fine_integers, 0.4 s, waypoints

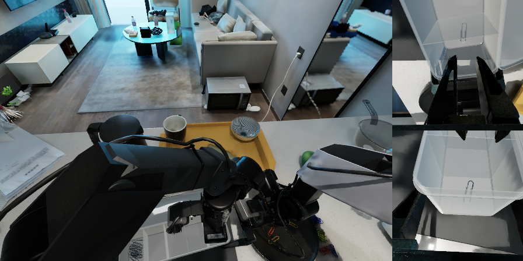R 298 -33 33, -20 91 -37, 98 22 1, 78. L 294 -6 86, 1 -3 -100, 100 7 1, 18. Camera 170 37 573, 68 -1 -74, 0 -100 0
29803,-3342,3293,-12844,-16156,-8846,7849,29414,-603,8633,21281,22785,-230,1827

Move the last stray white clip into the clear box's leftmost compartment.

29811,-3351,3294,-12847,-16140,-8858,6226,29464,-1025,1498,21193,22440,-496,1851
